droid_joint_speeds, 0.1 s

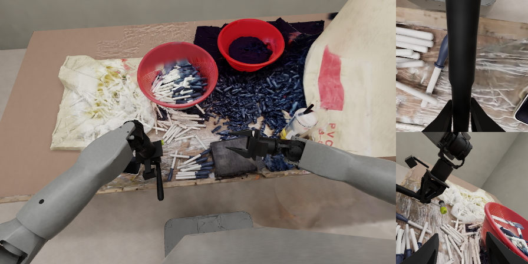R joints -18 -59 66 102 -10 39 7, 403 -78 213, 25 97 0, 84 -22 50, 48. L joints 13 47 -45 -101 -45 -46 74, 395 197 78, -17 -18 -97, -13 98 -16, 19. Torso joints -300. Base. Head -6 66. Camera 165 55 841, 41 -4 -91, -10 -100 0

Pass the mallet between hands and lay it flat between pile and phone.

[0.00, 0.00, 0.00, 0.00, 0.00, 0.00, 0.00, 0.44, 0.17, 0.04, -0.32, 0.06, -0.60, 0.04, -0.23, 1.00, 0.000, 0.000, 0.000, 0.00, 0.00, 0.00]
